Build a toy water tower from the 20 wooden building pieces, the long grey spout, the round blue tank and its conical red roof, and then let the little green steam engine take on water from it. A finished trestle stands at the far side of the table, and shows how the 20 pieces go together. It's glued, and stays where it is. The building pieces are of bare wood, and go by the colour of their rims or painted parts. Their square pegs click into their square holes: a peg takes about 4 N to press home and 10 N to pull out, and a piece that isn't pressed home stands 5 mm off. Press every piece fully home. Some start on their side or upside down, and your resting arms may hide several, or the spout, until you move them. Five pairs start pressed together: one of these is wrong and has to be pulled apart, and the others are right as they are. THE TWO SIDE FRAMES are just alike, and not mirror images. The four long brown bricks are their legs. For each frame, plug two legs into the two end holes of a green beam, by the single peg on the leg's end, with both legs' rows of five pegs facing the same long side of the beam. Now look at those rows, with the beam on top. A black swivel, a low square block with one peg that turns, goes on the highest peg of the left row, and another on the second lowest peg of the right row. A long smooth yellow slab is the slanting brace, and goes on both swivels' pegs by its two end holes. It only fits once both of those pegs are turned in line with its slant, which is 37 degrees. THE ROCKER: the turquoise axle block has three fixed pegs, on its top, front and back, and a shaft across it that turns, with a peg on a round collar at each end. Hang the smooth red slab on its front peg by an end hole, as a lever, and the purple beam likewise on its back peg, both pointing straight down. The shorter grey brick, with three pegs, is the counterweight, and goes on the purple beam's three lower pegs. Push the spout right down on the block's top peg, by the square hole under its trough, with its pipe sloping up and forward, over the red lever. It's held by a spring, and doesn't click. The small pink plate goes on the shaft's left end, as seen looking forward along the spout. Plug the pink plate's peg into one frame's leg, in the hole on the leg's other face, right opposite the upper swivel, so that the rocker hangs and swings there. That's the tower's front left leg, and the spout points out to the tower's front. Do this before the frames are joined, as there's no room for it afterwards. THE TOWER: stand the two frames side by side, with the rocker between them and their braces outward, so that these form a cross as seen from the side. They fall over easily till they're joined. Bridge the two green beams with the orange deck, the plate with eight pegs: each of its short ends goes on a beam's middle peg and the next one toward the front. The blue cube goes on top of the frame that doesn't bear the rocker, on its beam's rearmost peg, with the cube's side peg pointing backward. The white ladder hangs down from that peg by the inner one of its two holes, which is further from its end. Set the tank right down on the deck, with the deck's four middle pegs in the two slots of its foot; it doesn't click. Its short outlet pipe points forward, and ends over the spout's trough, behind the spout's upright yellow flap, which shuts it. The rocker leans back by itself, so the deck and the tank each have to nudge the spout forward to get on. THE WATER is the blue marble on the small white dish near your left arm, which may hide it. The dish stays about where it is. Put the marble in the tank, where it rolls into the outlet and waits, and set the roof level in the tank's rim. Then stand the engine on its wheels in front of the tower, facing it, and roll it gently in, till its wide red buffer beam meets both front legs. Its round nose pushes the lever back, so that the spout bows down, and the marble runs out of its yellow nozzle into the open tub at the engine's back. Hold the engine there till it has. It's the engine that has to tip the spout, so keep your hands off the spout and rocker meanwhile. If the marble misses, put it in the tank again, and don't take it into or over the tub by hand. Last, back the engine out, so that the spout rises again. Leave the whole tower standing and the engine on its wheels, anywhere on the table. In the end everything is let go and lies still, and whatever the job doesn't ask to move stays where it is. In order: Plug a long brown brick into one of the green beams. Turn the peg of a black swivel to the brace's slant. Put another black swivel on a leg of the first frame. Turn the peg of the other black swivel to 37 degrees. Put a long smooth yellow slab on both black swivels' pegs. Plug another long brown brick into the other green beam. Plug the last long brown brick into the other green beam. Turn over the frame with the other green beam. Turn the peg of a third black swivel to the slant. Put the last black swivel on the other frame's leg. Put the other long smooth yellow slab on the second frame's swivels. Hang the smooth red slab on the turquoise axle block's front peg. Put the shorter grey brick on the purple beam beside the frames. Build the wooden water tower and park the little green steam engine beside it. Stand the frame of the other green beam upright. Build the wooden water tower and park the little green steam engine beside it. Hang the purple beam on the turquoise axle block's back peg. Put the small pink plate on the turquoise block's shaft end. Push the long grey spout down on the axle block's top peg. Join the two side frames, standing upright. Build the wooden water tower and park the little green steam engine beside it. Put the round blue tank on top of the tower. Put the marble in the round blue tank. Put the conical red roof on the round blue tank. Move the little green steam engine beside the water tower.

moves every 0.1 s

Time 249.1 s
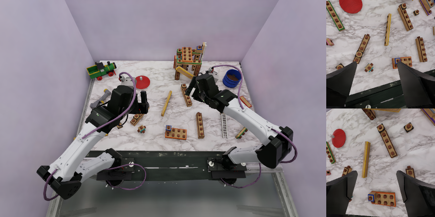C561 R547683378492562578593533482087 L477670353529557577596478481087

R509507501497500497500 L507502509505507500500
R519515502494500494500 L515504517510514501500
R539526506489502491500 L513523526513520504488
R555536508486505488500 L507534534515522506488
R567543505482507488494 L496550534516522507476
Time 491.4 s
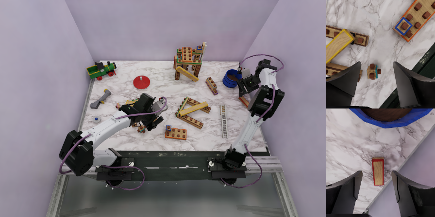C561 R641724407489596527588497547065 L488712347546583532554503416069

R504509497495497500500 L438527474493497506500
R499503494496498501500 L456523477493498505500
R498501492496499501500 L467521479493499504500
R497502492496499501500 L482515486494500503500
R497504492496499501500 L490512489494501503500
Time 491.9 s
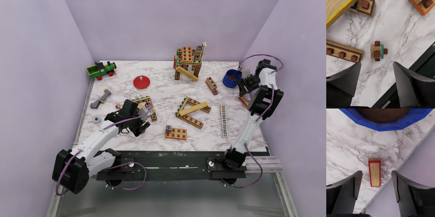C561 R642724408489596526587497548065 L474717341542584533558503418069

R497504492496499501500 L496509492494501502500
R497504492496500501500 L497509493494500502500
R498504493497500501500 L497509494494500502500
R498503495 L497508494494500502500
R498503496 L497508494495500502500
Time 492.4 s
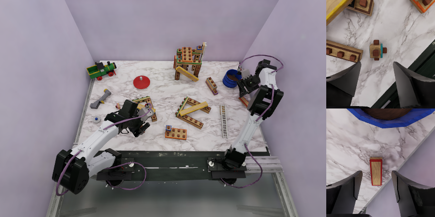C561 R642724406488596524587498549065 L473718341542585531557502418069

R499503497 L497507495496500502500
R499503498 L498504497
R499503498 L499502499
R499503498
R499503498
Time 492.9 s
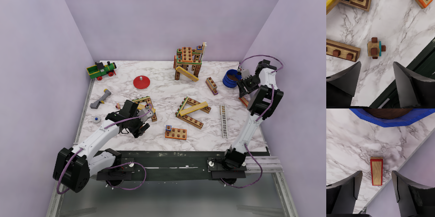C561 R641725406488597523587499549065 L473719339541587528557500418069

R499502499
hold
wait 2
R502511503 L506506507502499499500
R503522505502500499500 L512513514503499498500
R503528503501500499500 L514520515503499498500
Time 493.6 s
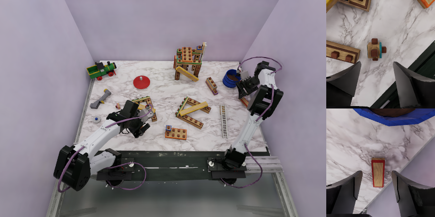C561 R641729404487597521587501549065 L473722340540587528557500418069

R502528502501500500500 L515521515503499499500
R503516506 L514515511503499499500
R504505508504500498500 L511511510503499499500
R504499509504500498500 L507505509503498499500
R504498508504500499500 L505502508503498500500
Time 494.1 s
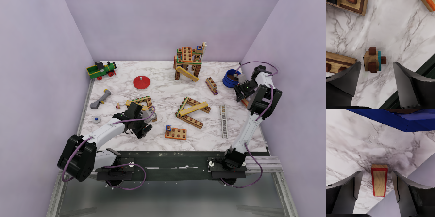C561 R641735404487597520587502549065 L476729341541588526556498417069

R503497507503500499500 L504499507503498500500
R503497506503500499500 L503498506503498500500
R503497506 L503498505503498500500
R502497505 L502498505503498500500
R502497503 L502498504
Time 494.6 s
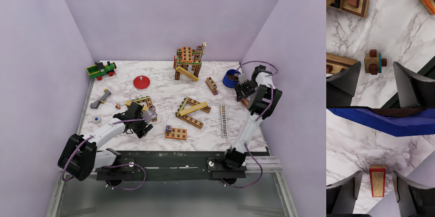C561 R641735405488597522587500549065 L477729342541587527557499418069

R501497502 L501499503
R501497502
R501497502
R500497502
R500497502
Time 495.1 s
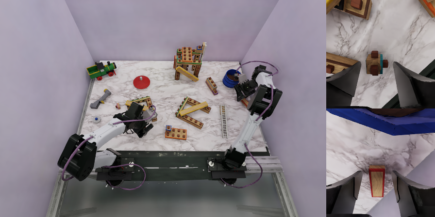C561 R642735405488597522587500549065 L477729343540587529558501418069

R500497502
R500498501
hold
hold
R499499500500500500460 L500499500500501500460
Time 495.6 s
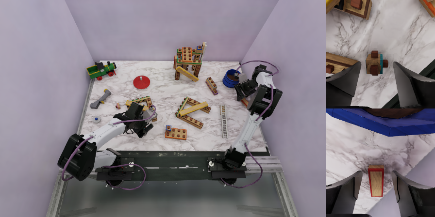C561 R642734405488597523587500549060 L477729343540587529558501418064

R499499500500500500460 L500499500500501500460
R499499500500500500460 L500499500500501500460
R499499500500500500470 L500500499500500500460
R499500500500500500471 L500499500500500500460
R499500500500500500471 L500500500499500500460
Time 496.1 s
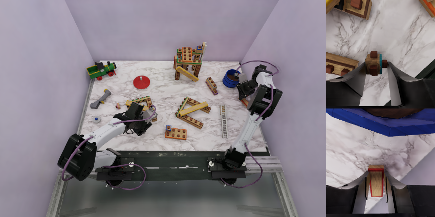C561 R642734405488597523587500549031 L477729343540587529558500418042

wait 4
R499490501501499500490 L501491492497504500490
R499480502501498500490 L502482484494508499490
R487471510505492500490 L516463483493519493490
R476464517509486499490 L532444487495528487490
R450464519513477500490 L552428496500538477490
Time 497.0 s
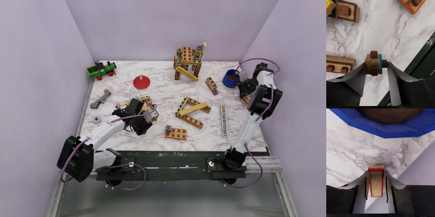C561 R641730408488596525585497553031 L481719341548586518545494411042

R428460521516470500490 L563421499503545471490
R409458519519464501490 L565442495503547469490
R404459519521461502490 L563461491502547468490
R406463511522461502490 L552486486499540472490
R410467505522462502490 L544497486498534474490
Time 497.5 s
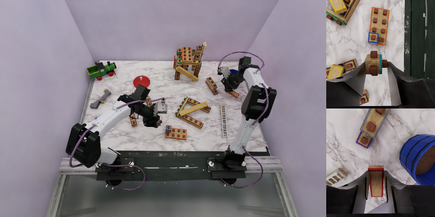C561 R608718412474590534556486582031 L500705342574566489496487401042

R411469496522462503490 L532497490499524479490
R409468493523462503490 L525493494501517482490
R409468486524461504490 L518489497502511486490
R410469480524461505490 L514488498502507489490
R413470471525461506490 L511490499501505492490
